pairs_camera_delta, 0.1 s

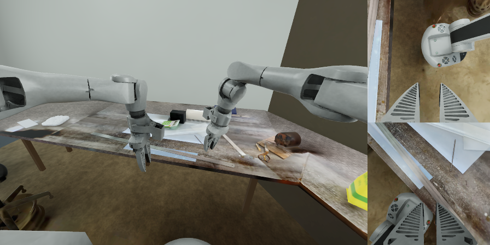R 130 131 764, -14 76 63, 84 -24 48, 29. L -169 185 659, 0 89 45, -16 45 -88, 48. Base. Camera 584, 0 -89 -46

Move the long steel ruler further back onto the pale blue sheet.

R: position x=+0 y=+0 z=+0 grip=+1 | L: position x=+0 y=+0 z=+0 rotation rx=+0.0 ry=-0.1 rz=+0.0 grip=+1 | base forward=+10 left=+4 turn_left=-0.3
